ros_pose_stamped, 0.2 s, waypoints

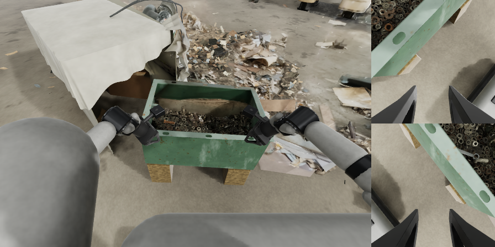R 534 -192 345, 32 39 -87, 77 -64 -1, 35. L 535 187 345, 32 -39 -86, -77 -64 1, 36. Base. Camera 63 58 915, 69 1 -72, 0 -100 -1
right_pose: {position: {x: 0.5336, y: -0.1923, z: 0.3446}, orientation: {x: -0.874, y: -0.410, z: -0.233, w: 0.112}}
right_gripper: {position: 0.0349}
left_pose: {position: {x: 0.5348, y: 0.1872, z: 0.3448}, orientation: {x: 0.875, y: -0.409, z: 0.234, w: 0.115}}
left_gripper: {position: 0.0355}
base: {forward: 0.0000, left: 0.0000, turn_left: 0.000}

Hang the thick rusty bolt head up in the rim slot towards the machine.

right_pose: {position: {x: 0.5334, y: -0.1922, z: 0.3444}, orientation: {x: -0.875, y: -0.410, z: -0.233, w: 0.113}}
right_gripper: {position: 0.0354}
left_pose: {position: {x: 0.5348, y: 0.1872, z: 0.3448}, orientation: {x: 0.875, y: -0.408, z: 0.235, w: 0.115}}
left_gripper: {position: 0.0361}
base: {forward: 0.0100, left: -0.0013, turn_left: 0.000}
